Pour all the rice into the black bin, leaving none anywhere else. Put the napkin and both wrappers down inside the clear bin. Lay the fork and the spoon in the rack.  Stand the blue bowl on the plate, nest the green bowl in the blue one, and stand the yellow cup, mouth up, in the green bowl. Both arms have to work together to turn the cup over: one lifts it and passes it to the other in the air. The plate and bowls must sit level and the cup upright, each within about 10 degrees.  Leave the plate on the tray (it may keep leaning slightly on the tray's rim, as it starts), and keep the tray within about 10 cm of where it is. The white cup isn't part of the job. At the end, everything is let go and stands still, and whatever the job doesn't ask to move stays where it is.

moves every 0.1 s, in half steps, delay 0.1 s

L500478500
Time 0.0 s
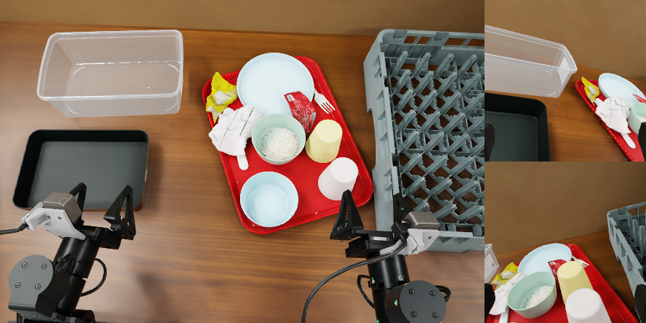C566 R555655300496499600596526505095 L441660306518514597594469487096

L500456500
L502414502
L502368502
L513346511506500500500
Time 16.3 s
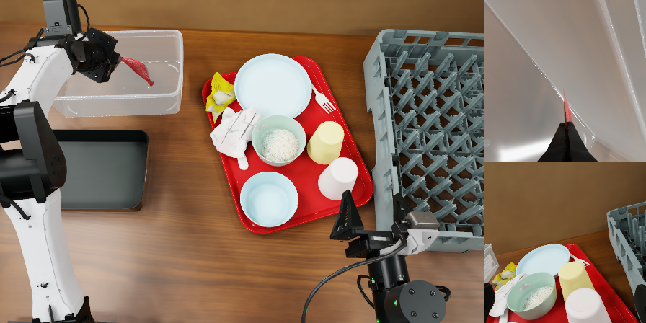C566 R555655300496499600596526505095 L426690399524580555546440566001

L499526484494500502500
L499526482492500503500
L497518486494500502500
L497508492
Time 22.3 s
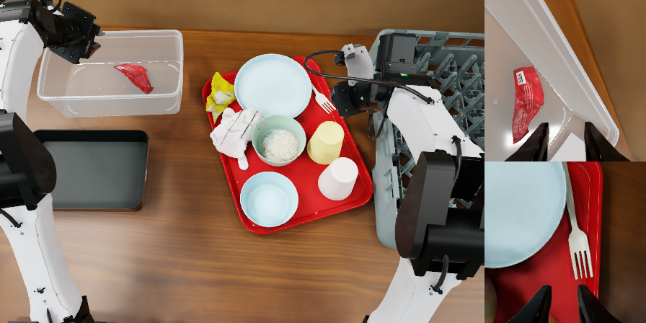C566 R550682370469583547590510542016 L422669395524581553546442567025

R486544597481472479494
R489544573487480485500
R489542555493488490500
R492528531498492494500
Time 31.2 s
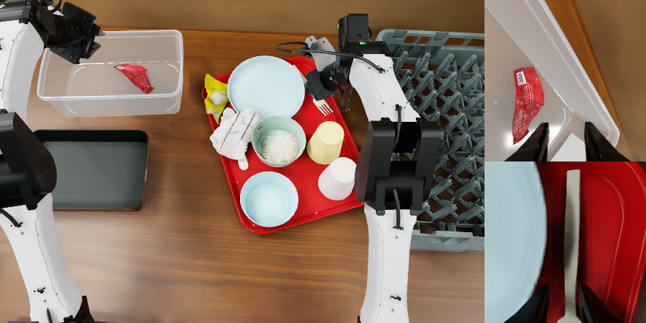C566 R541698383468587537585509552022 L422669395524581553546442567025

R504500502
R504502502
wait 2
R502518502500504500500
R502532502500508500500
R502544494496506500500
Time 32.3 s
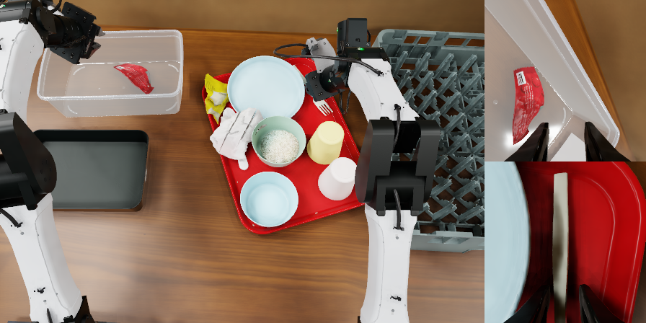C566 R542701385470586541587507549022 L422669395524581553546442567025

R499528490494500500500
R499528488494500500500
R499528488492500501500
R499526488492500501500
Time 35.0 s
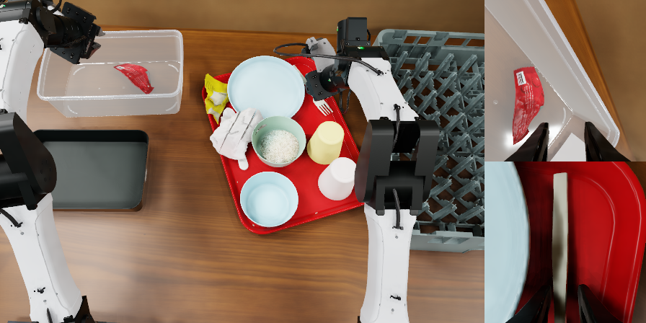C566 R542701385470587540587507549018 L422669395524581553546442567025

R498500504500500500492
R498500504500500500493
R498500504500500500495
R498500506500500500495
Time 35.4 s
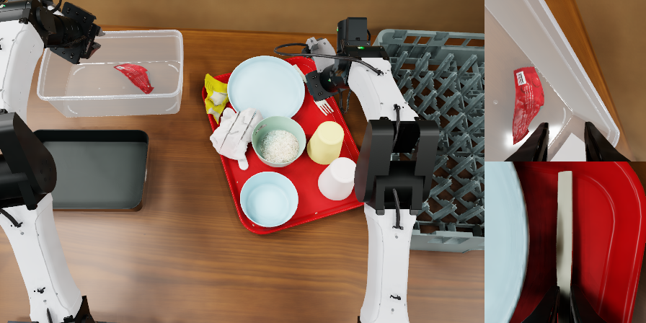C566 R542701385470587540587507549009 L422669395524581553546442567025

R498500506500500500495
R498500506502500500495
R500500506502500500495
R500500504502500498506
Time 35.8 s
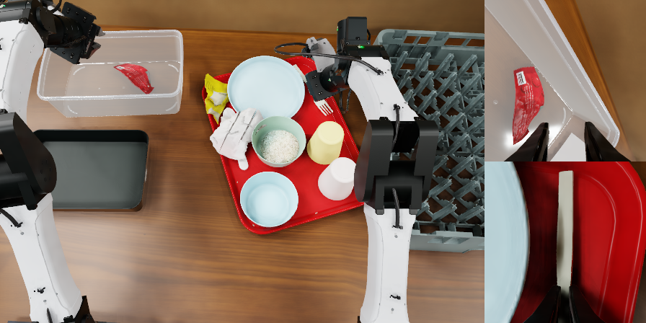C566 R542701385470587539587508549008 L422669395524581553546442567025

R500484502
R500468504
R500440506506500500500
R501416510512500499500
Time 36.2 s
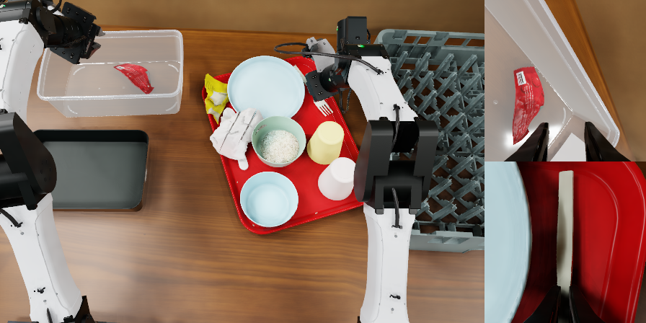C566 R542701383470588537587510549008 L422669395524581553546442567025

R511370509522500501500
R516324507532500500500
R538288494540502499500
R555262488548502501500
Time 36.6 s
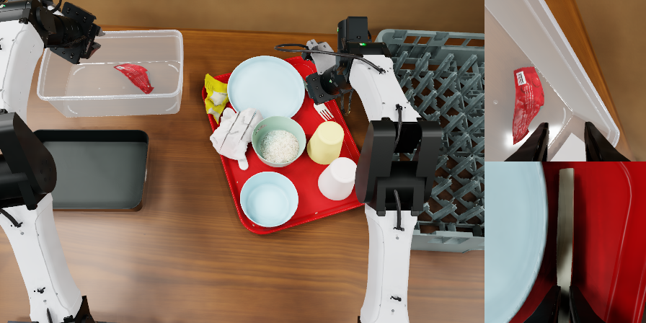C566 R542696378470589534587511548008 L422669395524581553546442567025

R584274473538514496500
R606302457522526493500
R614348437507532490500
R620380430505536488500
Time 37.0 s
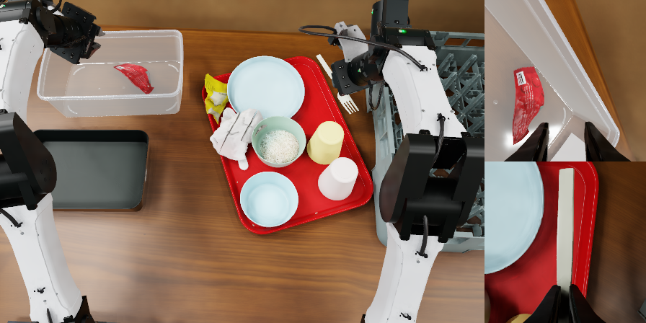C566 R555676370475589538592509539008 L422669395524581553546442567025

R626398426505536486500
R629406422507536486500
R629412420507534484500
R627418416507534484500
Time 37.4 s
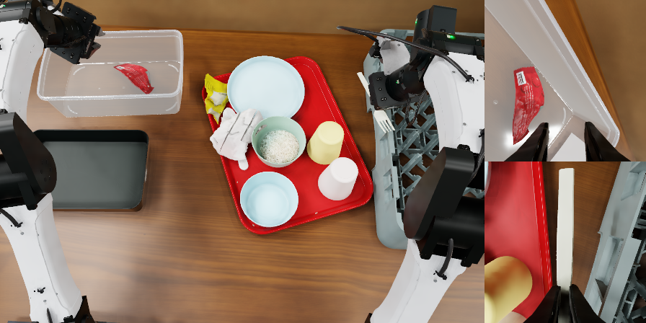C566 R574674355486594531598508520008 L422669395524581553546442567025

R621424420507532484500
R615432425505530482500
R591440444509522483500
R568444462513514485500
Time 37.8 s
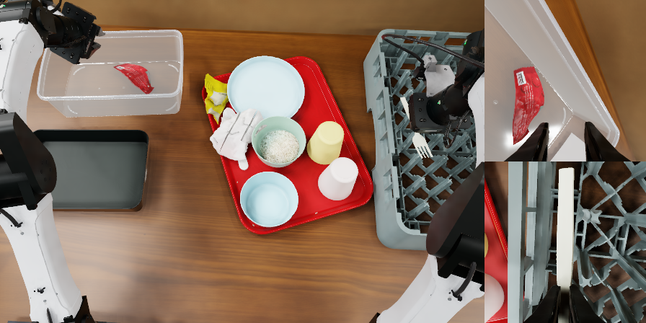C566 R591675341494597524600506503008 L422669395524581553546442567025

R541438483519506487500
R530434496519502487500
R526434500519500487500
R522434503519500487500
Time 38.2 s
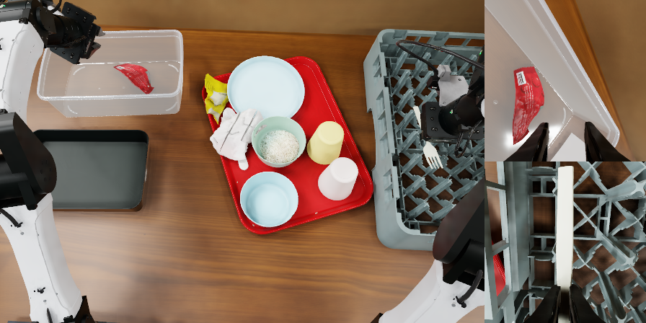C566 R593675338494597524600506501008 L422669395524581553546442567025

R522434503519500487500
R522434503519500487500
R518438505519500487500
R510446507517498491500
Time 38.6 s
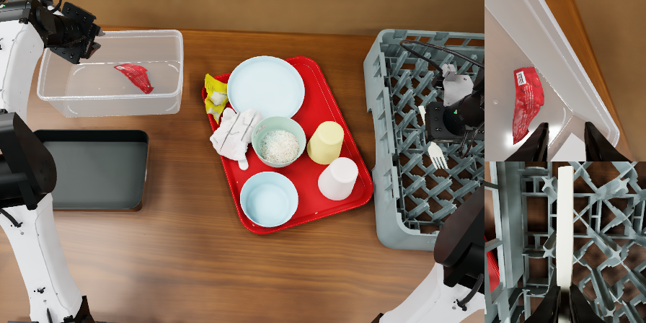C566 R595671338498596527600502500008 L422669395524581553546442567025

R502466504510498495500
R500486502
hold
hold
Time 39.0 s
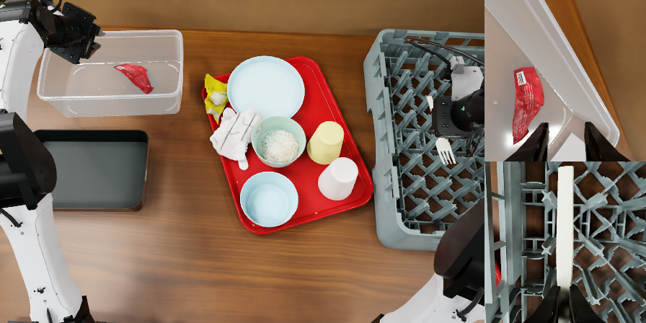C566 R596667338500595531600499501008 L422669395524581553546442567025

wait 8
R504514504
R508528503502504500500
R508546501
R501566490494504504500
R497570486492504504500
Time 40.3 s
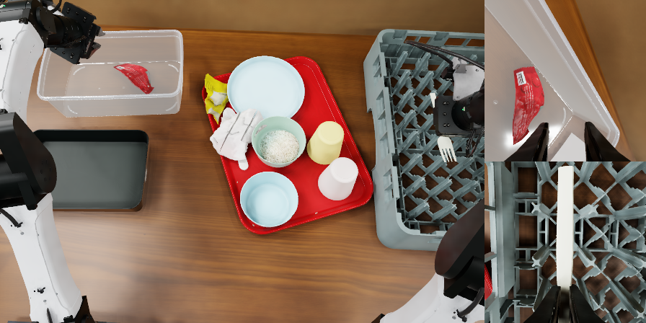C566 R598670340502594535600498499008 L422669395524581553546442567025

R495574488492502504500
R493578486490502505500
R493582486490502505500
R493580484490502505500
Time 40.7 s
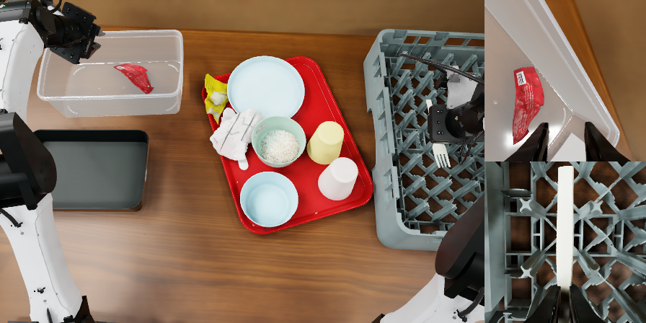C566 R598677341503593536600497499008 L422669395524581553546442567025

R491578483488502507500
R491562483488502507500
R493548484488502507500
R493540486490502505500
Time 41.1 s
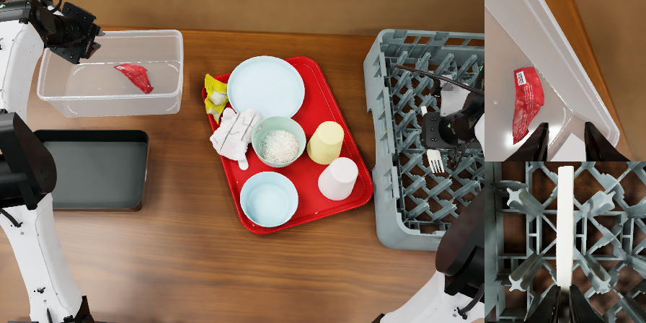C566 R598682340503593535600497499008 L422669395524581553546442567025

R493538486490502505500
R493538486490502505500
R493538486490502505500
R493534488492502504500
R496520492
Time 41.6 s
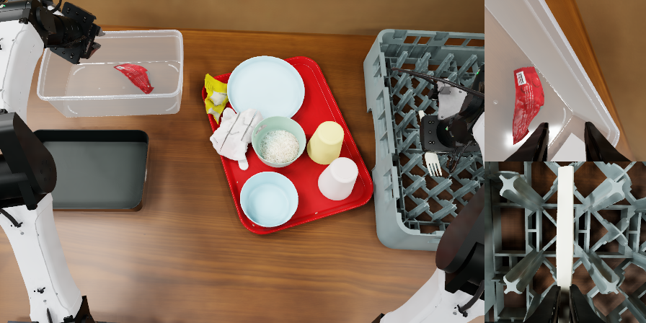C566 R598686339501595532600499499008 L422669395524581553546442567025

R498506498
hold
hold
R500500500500500500514
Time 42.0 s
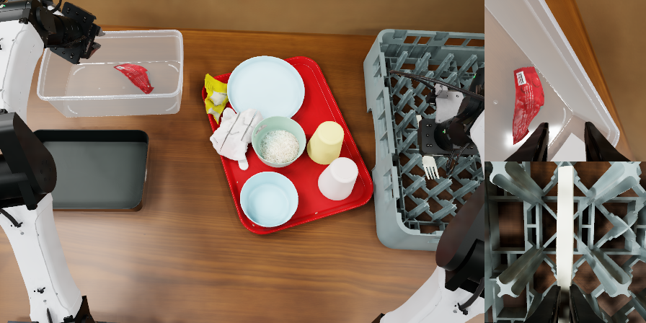C566 R597686339501595532600499498008 L422669395524581553546442567025

R500500500500500500508
hold
hold
hold
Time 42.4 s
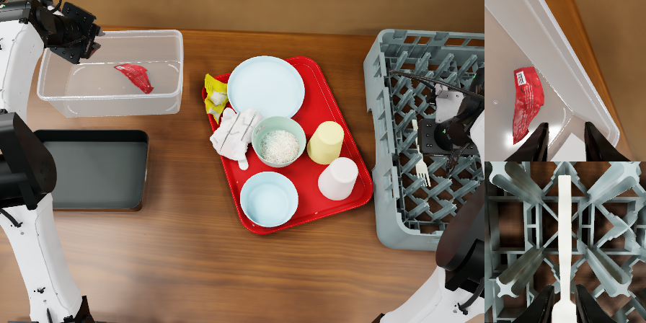C566 R597686339501595532600499498017 L422669395524581553546442567025

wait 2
R500482500
R500466500
R500442502
R505416510
R507402518508500496500
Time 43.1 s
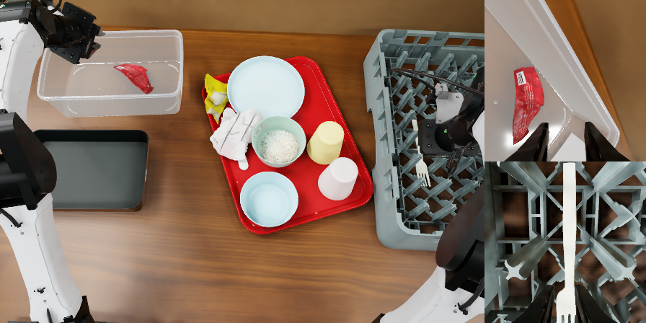C566 R596683336499596527600502498017 L422669395524581553546442567025

R507394520512500495500
R507408518512500495500
R505420514512500495500
R505438512510500495500
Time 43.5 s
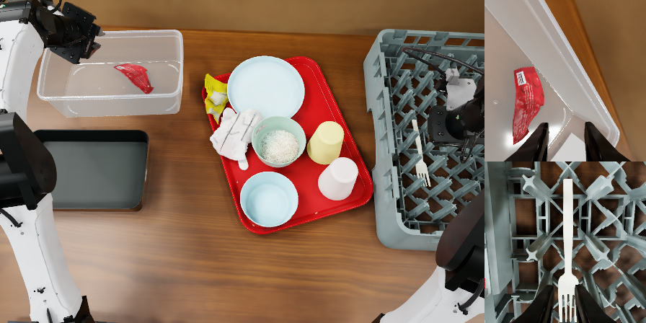C566 R597674338499596527600501498017 L422669395524581553546442567025

R503448510510500495500
R503456508510500495500
R503460508510500495500
R503460508510500495500
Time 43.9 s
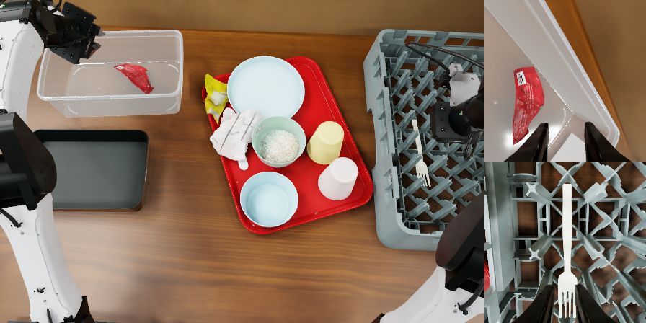C566 R597673338499596528600501498017 L422669395524581553546442567025

R500460506510500495500
R500462506508500496500
R502468506508500496500
R502482504
hold
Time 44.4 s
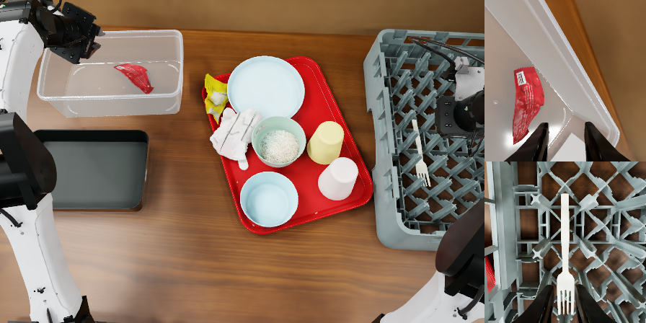C566 R598667339501595532600499498017 L422669395524581553546442567025

R500504500
R500504500
R502504500
R502504500
R502504500
R500504500
R500504500
R500504500
hold
R477506491500496500500
R455508485502492500500
R412514468504486498500
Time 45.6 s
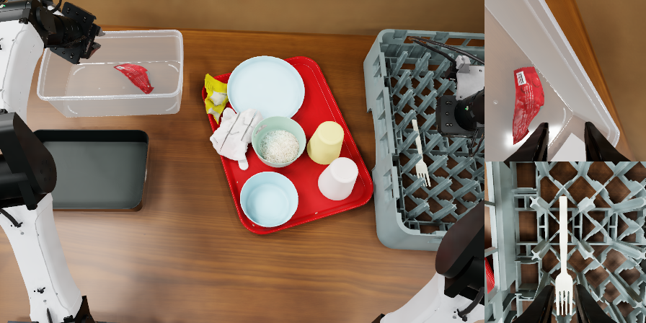C566 R596668338502594533600498498017 L422669395524581553546442567025

R379514458506482498500
R360514449506480498504
R360516447506480498500
R362522445504482496505
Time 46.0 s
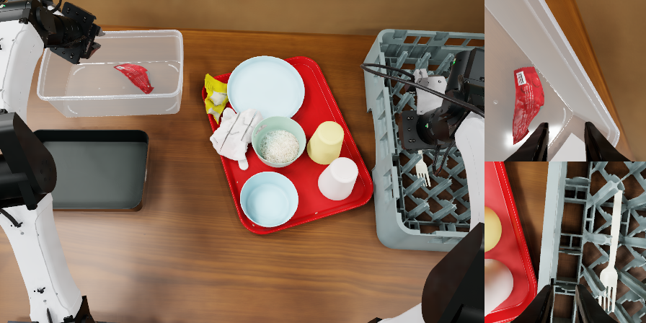C566 R575668333500592540599496511020 L422669395524581553546442567025

R364526442504482496500
R368526442504484496500
R370528442504486496500
R372528444504486494505
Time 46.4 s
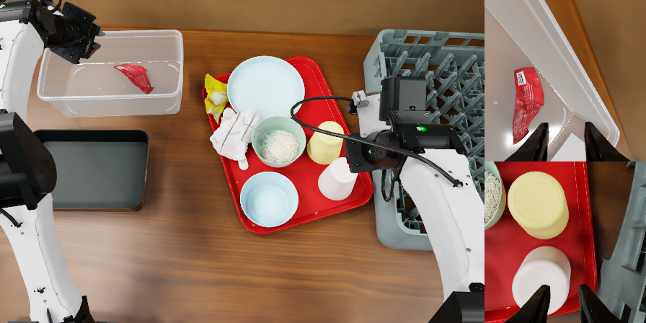C566 R551670325496589545597492525022 L422669395524581553546442567025

R374528444504488494505
R380530443506488494500
R382530445505490492500
R384534445507490492500
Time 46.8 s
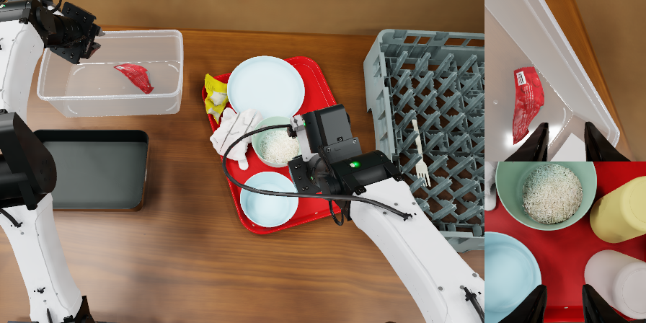C566 R527672317491587548592489537026 L422669395524581553546442567025

R384536447507490492500
R397546450505492490506
R405556454505492488506
R440560466501498488500
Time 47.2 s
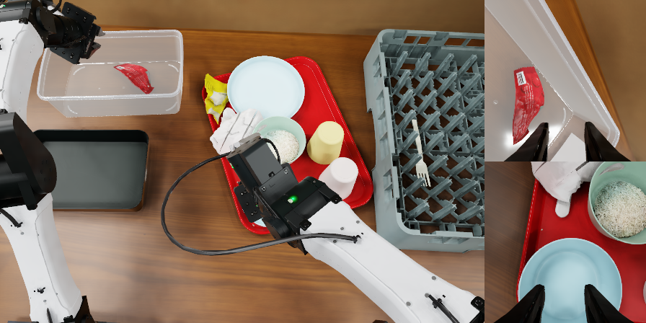C566 R504675310486584553587485547031 L422669395524581553546442567025

R470558476499504488500
R499546488497508490500
R509538489497506490500
R511530489497504492500
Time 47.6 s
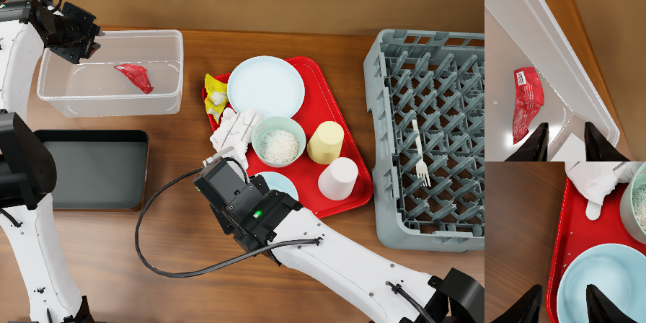C566 R499678308488583554587483546031 L422669395524581553546442567025

R511530489497502492500
R511530489496500492500
R511528489496500492500
R507522490496500492500
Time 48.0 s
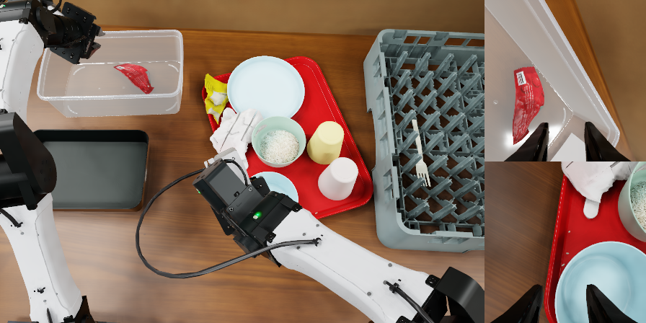C566 R500680308490584554587482545031 L422669395524581553546442567025

R504514494
R502506496
R504504498
hold
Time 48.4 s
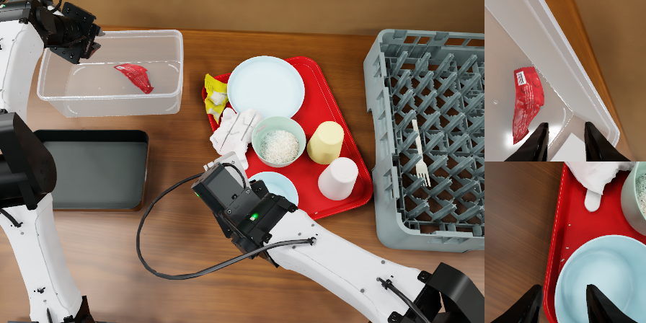C566 R500682307491584553587481545031 L422669395524581553546442567025

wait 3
R504516500
R506530500
R506544502
R504546504500502502500
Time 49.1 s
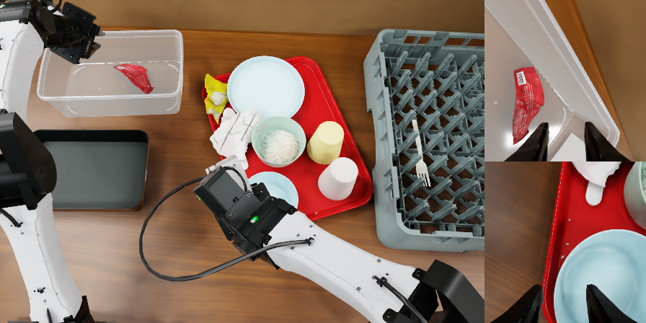C566 R501686307492585553587480545031 L422669395524581553546442567025

R504544504
R504540504
R502534504
R500528504
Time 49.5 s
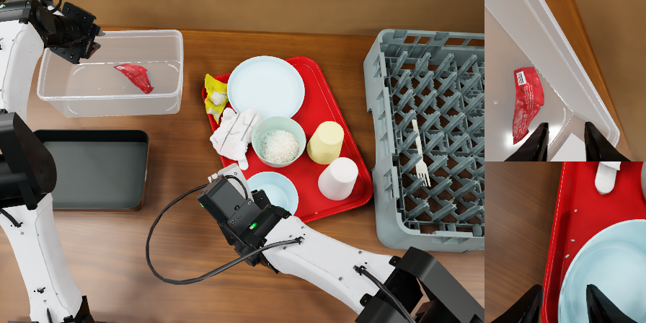C566 R501694306492585553587480545031 L422669395524581553546442567025

R500516506
R500506506
R498498506
R498498506
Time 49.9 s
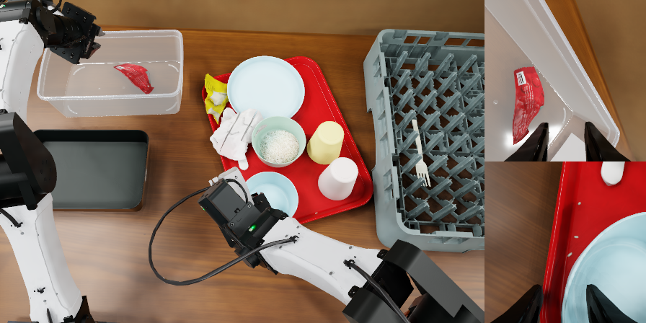C566 R501696306492585552587480545031 L422669395524581553546442567025

R498498506
R498498504
hold
hold
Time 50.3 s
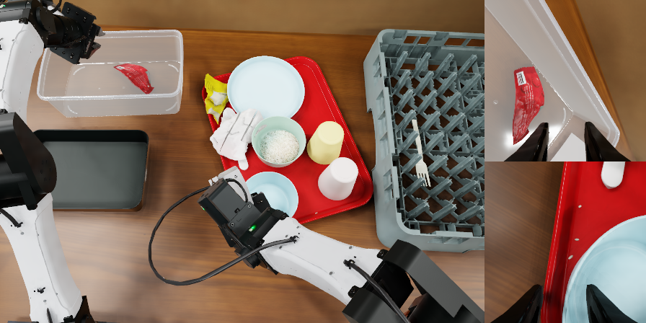C566 R501696307492584553587480545031 L422669395524581553546442567025

hold
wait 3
R500500502500500500495
R500500502500500500495
R500500500500500500490
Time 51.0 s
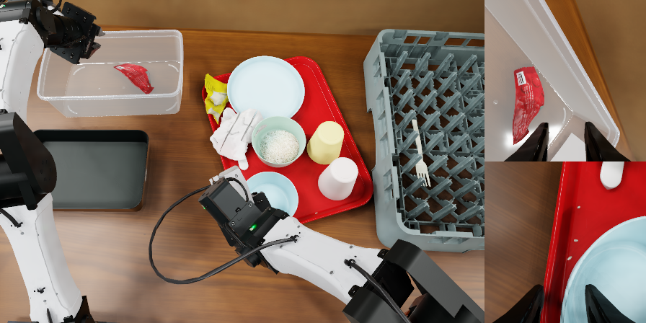C566 R501696307492585553587481545027 L422669395524581553546442567025

R498500500500500500490
R498500500500500500490
R498500500500500500491
R498498500500500500492
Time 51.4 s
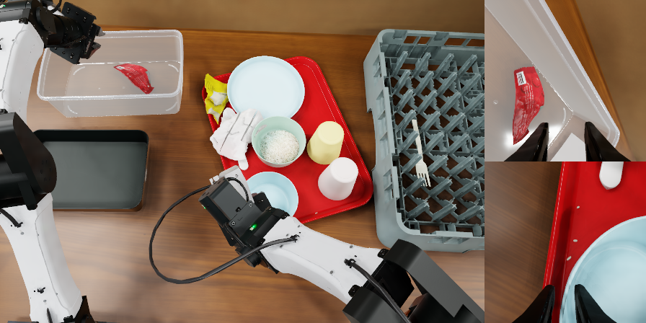C566 R501696307492585553587481545013 L422669395524581553546442567025

R498498500500500500494
R498498500500500500495
R498498500500500500495
hold
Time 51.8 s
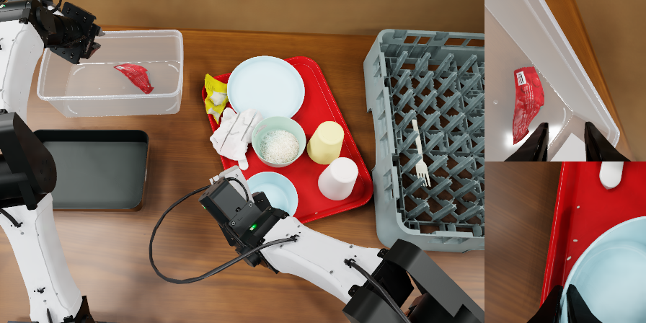C566 R501696307492585553587481545005 L422669395524581553546442567025

hold
R498476502500500500505
R498454502
R496418502
R491386509506500506500
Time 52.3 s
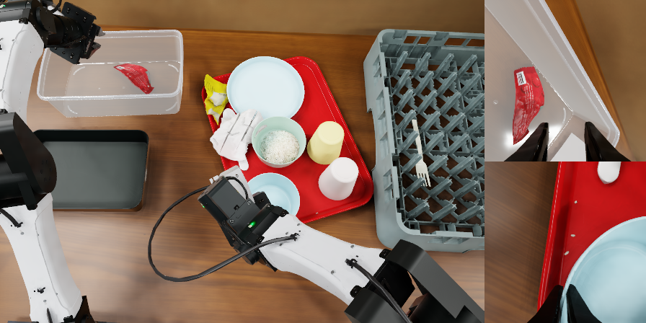C566 R503694305496587548586479546005 L422669395524581553546442567025

R482354529511498511500
R481338545513498511500
R485364581515498511500
R489394613517494509500
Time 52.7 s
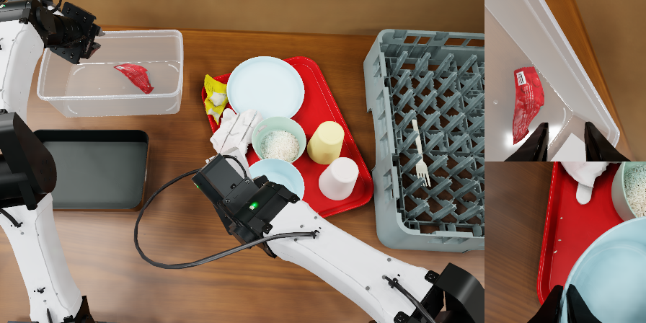C566 R501673310494586551588481543005 L422669395524581553546442567025

R496446632512492505500
R499490634508488497500
R497510636506486498500
R493506639508484499500
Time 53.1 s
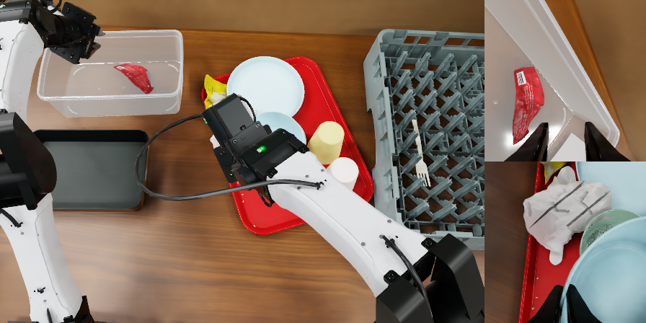C566 R502670333492584554589481541005 L422669395524581553546442567025

R493500643510484501500
R491498643510484501500
R491502643512486501500
R491504643512486501500
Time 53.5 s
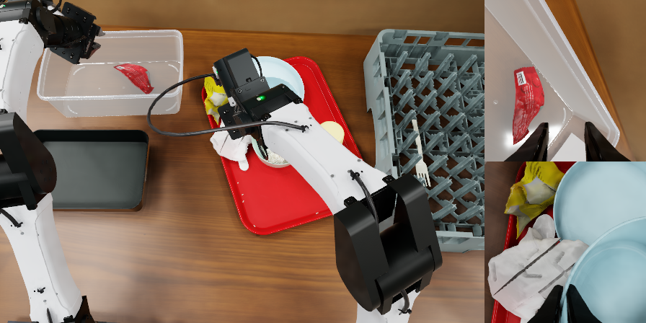C566 R502674356490582556588481543005 L422669395524581553546442567025

R492516629510486499500
R495528615510488499500
R497532572506488498500
R497530542504490498500
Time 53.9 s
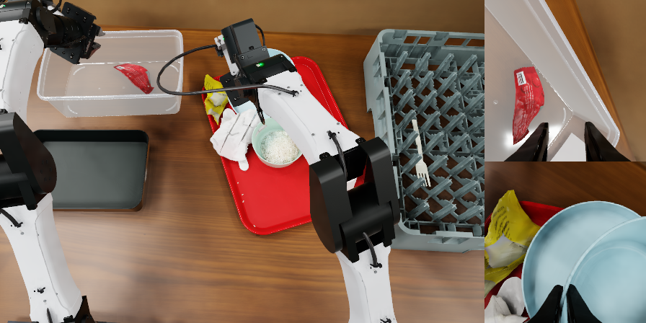C566 R502681375489581558587480544005 L422669395524581553546442567025

R493506522506492500500
R493484518508492501500
R495476516508494501500
R497478514508494501500
